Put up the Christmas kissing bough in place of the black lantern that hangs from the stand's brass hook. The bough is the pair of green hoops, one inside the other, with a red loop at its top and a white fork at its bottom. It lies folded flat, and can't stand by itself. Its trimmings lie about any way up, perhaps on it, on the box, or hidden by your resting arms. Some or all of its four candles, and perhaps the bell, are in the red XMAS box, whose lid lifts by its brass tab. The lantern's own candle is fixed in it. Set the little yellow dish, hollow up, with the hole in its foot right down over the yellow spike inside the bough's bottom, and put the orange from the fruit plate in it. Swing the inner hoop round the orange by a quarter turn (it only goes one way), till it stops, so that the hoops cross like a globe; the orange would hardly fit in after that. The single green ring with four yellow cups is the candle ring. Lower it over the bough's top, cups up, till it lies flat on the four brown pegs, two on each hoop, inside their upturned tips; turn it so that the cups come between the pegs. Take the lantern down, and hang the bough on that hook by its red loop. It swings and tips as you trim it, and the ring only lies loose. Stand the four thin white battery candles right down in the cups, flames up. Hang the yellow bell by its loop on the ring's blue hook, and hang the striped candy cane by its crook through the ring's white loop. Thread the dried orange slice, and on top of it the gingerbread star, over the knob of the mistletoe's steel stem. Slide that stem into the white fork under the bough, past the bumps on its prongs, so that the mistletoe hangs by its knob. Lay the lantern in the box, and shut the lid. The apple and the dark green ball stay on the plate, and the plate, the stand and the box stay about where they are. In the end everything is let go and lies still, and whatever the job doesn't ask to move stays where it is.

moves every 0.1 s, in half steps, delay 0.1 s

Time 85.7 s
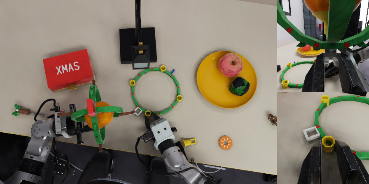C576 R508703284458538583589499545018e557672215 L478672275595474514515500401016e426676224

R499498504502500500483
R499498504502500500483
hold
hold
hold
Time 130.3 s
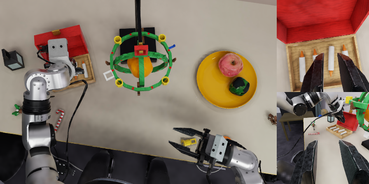C576 R520661264406501534534500594029e569649204 L447691322493583555599501511018e438663263

L508522486487506498500
L508520486487504498500
L508520486489504498500
L506516491492504500500e491494498
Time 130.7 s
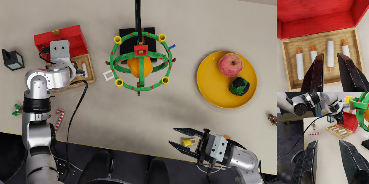C576 R520661264406501534534500594029e569649204 L448693320495586551600501509018e438662263

L505512493494504499500e491494498
L503508495
L505508495
L503506495
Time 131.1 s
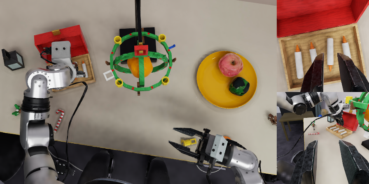C576 R520661264406501534534500594029e569649204 L448694320495587550600501508018e437661263

L503506495
L501506496
L499506496
L500504498
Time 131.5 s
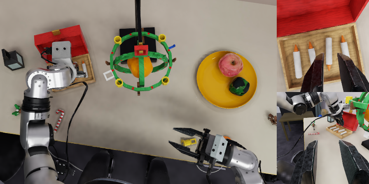C576 R520661264406501534534500594029e569649204 L448695319496587549600500508018e437661263

hold
hold
hold
hold
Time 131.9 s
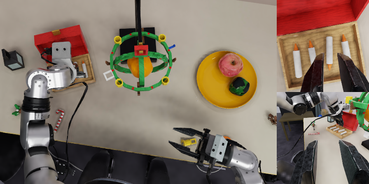C576 R520661264406501534534500594029e569649204 L449695319497587548600500507018e437661263

L500514510
L499526516
L494532520503496504500
L494526520
L495520517
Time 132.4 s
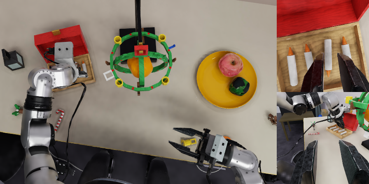C576 R520661264406501534534500594029e569649204 L449700322497587549600500508018e438661264

L494518513
L496512513
L496510513
L496510513
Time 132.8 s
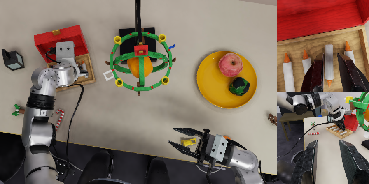C576 R520661264406501534534500594029e569649204 L449703323496587549600500508018e438661264

L496514511
L496510509
L495504507500498502483
L496502503500498502483
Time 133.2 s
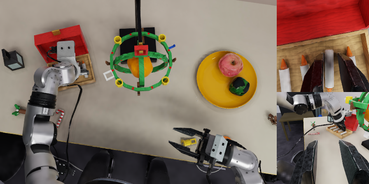C576 R520661264406501534534500594029e569649204 L448704325496587549600500509010e439660265

L498502500500500500491
L498502500500500500491
L500502500500500500491
hold
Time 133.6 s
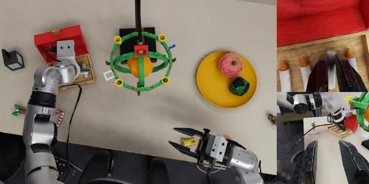C576 R520661264406501534534500594029e569650204 L448704325496587549600500508010e439660265

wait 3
R496504503515500493500 L500474488
R493508505530498488500 L504448477500500498491
R489510508541498482500 L522444476504508479491
R489514508543498480500 L530450486510512466491
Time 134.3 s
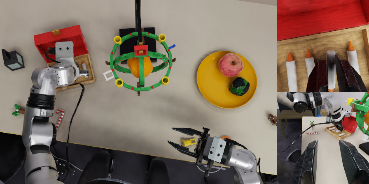C576 R519662265406501533532482593029e568653205 L449699321500587549600496508010e437662263

R489516508543498480500 L535466489510514457491
R489514508543498482500 L539470491512514455491
R489514508543498480500 L541472490510514453491
R489514506543496480500 L543470490511514453491
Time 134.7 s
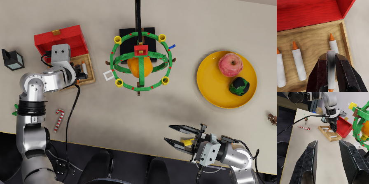C576 R517663266406503533529459587029e566658207 L454697319522583551597474501010e434663260

R489514508543496480500 L542470488510514453491
R489514508543496482500 L544472484510514453491
R487514507543498482500 L544468484510512453491
R487514507543498482500 L543468482510512453491
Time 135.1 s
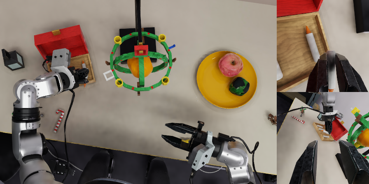C576 R516666268405506532521436574029e564663209 L461695315546573551586450493010e431666256

R487512507545498479500 L547466481510512453491
R489510508545496479500 L551466478509512451491
R489512508545496479500 L553466478509510451491
R489512508543496482500e475532517 L550464476507510452491
